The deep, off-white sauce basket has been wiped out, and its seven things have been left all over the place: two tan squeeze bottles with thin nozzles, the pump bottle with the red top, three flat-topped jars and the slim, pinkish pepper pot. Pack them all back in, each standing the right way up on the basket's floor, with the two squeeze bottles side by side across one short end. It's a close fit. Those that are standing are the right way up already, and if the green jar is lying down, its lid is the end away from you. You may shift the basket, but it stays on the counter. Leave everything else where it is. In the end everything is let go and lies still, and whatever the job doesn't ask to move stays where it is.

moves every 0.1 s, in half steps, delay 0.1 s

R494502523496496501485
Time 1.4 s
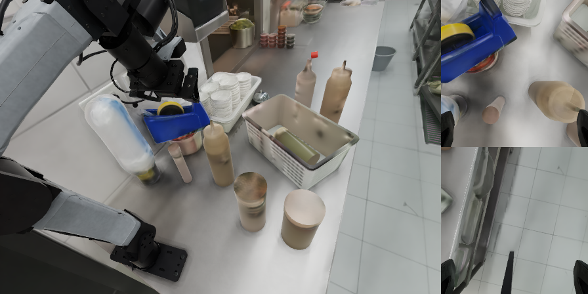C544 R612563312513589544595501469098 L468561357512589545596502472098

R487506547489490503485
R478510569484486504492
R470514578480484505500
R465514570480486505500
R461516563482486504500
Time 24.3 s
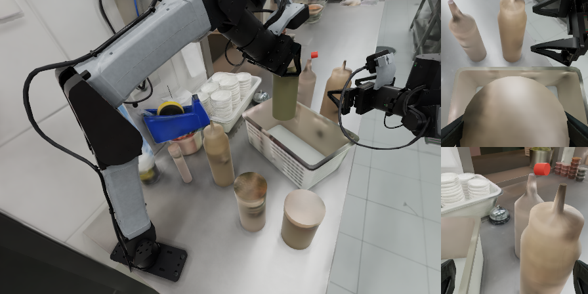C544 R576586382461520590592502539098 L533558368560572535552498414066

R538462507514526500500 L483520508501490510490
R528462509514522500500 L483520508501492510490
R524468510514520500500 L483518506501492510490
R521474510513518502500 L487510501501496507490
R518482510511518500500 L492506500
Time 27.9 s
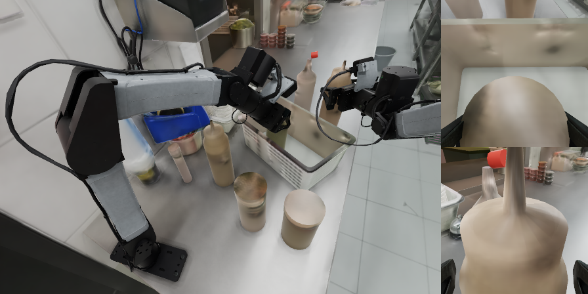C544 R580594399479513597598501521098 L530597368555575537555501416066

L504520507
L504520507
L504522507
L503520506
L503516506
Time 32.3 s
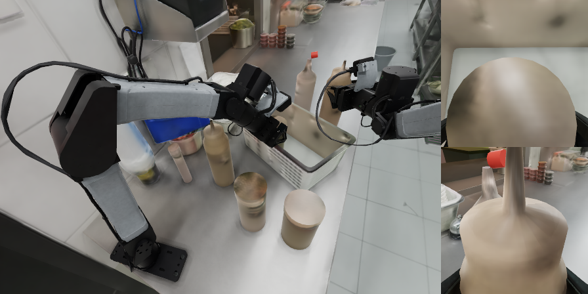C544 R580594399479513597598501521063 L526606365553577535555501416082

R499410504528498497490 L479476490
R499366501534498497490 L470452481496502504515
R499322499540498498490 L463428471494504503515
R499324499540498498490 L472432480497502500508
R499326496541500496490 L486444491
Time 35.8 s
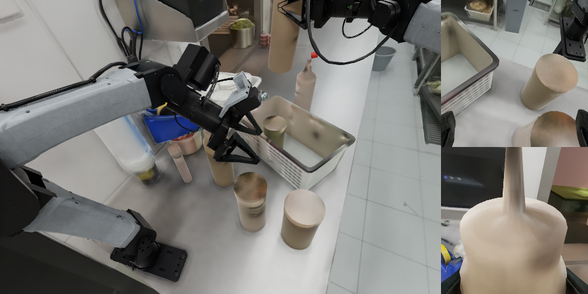C544 R534529390423499564564490576062 L508578327577559478483487402097

R479640530472486494490 L464520463501494493500
R479654532468486493490 L465510467503492494500
R483638531472490494490 L487514490499494499500
R486642528472492494490 L476532484497488500500
R488642525472492494490 L472534483499486499500
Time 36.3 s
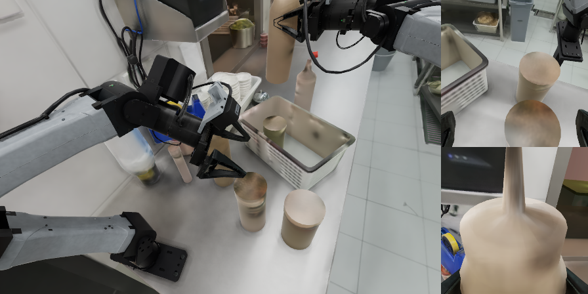C544 R532536391420503559559492580062 L501576320583554484483496401097

R488638525473492493490 L466532480500484497500
R490630524476492493490 L472524486501486496500
R491624523477492494490 L482524496499486499500
R493618521476492496490 L489534500496488501500
R493612521476494496490 L493538501494488503500
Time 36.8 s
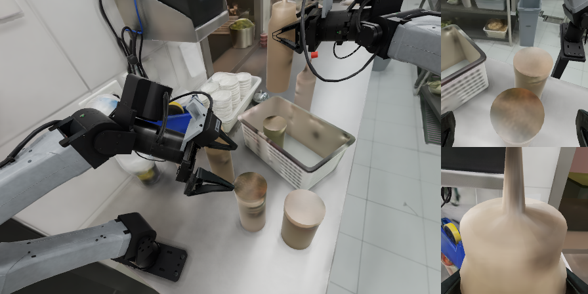C544 R532544391418507557557493582062 L494577314587549492490502401097

R494604523477496497490 L494540500494488503500
R496602521477496497490 L496536499496490501500
R496602521476496498490 L497534500497490500500
R496602521476496498490 L500532500497492500500
R496594521479496498490 L503528503496492501500
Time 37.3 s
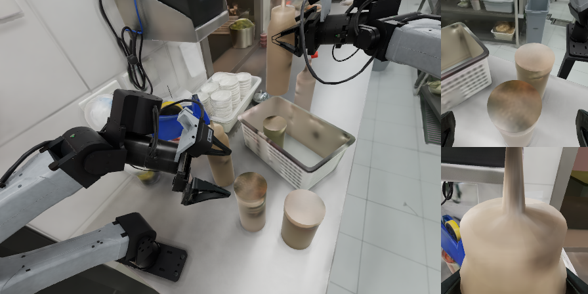C544 R531547391418509556556495583062 L492580313588547498495505400097

R497570514484498498490 L504526507493494504500
R499530504493498499490 L504524507493496504500
R501492496 L506524506493496504500
R501472493 L506524503493498504500
R501472493 L504524504493498504500
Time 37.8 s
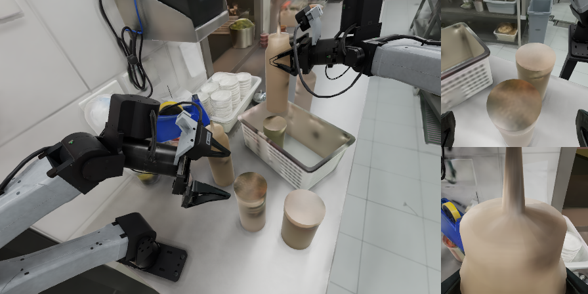C544 R531561394417516554555503583062 L492580313589546499497505400097

R499472493 L504520504494498506500
R500472494 L503512503
R500472494 L503506503
R501476496
R500484494
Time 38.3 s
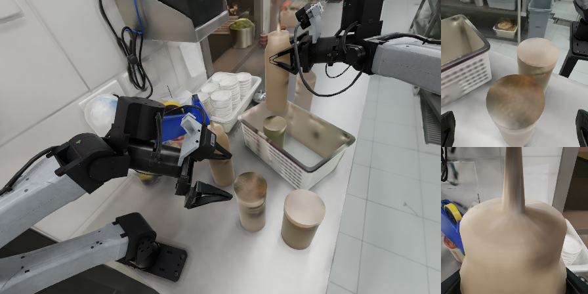C544 R530559394417515553554502584062 L492583313588548499498502400097

R501490496
R501490496
R501490496
R500508497504500501490 L514520497
R499526499507500501490 L527536499
R500558500508500503490 L542554500
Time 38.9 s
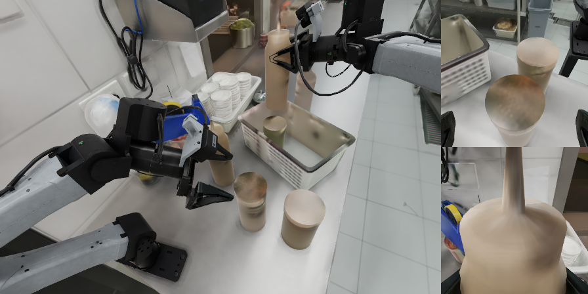C544 R530559394417514553554501584062 L493585313587548498497502400097

R499586504507500501490 L554554509501496496500
R500578506 L544530513504494493500
R499578507 L538512519507492490500
R499582510507500501490 L537498520509492489500
R499584510 L530498513507494490500
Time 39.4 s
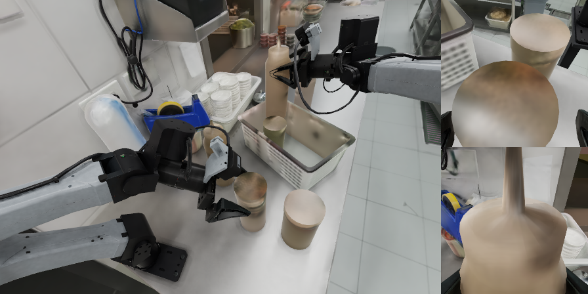C544 R530569393416512554554499584062 L500598312585552496496499400097

R500598511 L520494511506496492500
R500602514496502501490 L511488511504496493500
R501610516492502500490 L506488509503496494500
R501618516489502500490 L503488506503496494500
R501610516487502498490 L501490504
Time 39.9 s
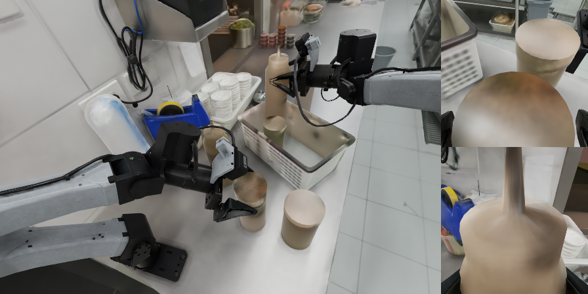C544 R530574392416509554553495584062 L503598313586550498497500400097

R501604513487502498490 L503492503
R501596513489502500490 L501492501
R503592511489502500490 L501496501
R501596513489502500490
R503600511487502498490
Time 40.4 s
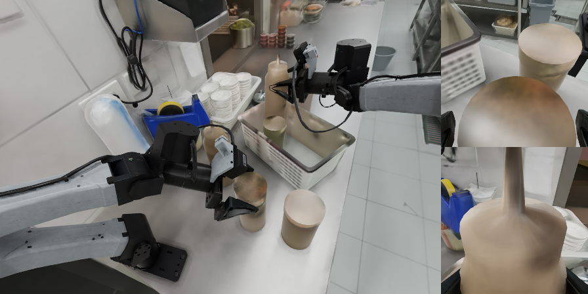C544 R530579393416510554553495584062 L504597313587549499498501400097

R501602510486502500490
R501598510486502500490
R503592509487502498490
R503584509487502498490
R501580507487502498490
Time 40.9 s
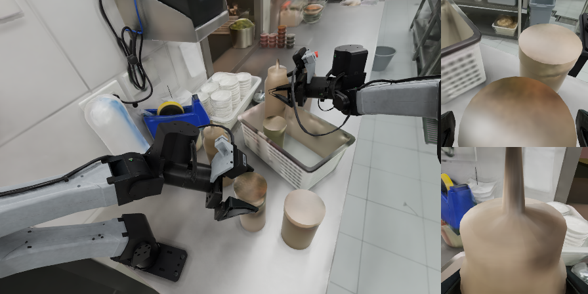C544 R530583393416510553553496585062 L504597313587548499498501400097

R501578507489502500490
R501578507489502500490
R503574506487502498490
R503556506489502500490
R503524503
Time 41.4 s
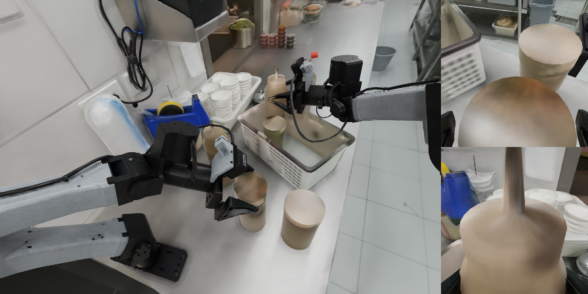C544 R530591394416513553553499585062 L504597313587548499498501400097

R503496503
hold
hold
hold
hold
